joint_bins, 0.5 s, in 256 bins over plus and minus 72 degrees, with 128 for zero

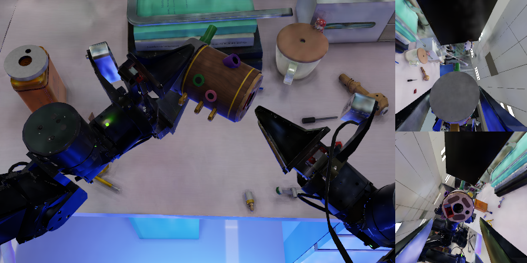R joints 41 50 21 39 -6 68, 244 -76 265, 70 71 13, 36 -19 -91, 86. L joints -37 79 38 49 7 -84, 317 18 275, 68 -72 12, -13 3 99, 74. Camera 6 3 682, 48 1 -88, 0 -100 -1

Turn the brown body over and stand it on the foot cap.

128 128 128 128 128 128 250 128 128 128 128 128 128 97
